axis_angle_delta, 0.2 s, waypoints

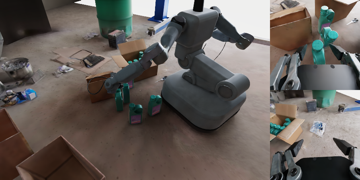R 297 -337 361, 78 20 -59, 25 -97 -1, 101. L 160 648 252, 58 -41 -71, -58 -81 0, 75. Camera -709 1080 1105, 60 -43 -68, -58 -81 0

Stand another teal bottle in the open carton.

left position: -0.1 0.1 -0.3; rotation: 0.32 0.93 -0.17 0.2; gripper: 7.6
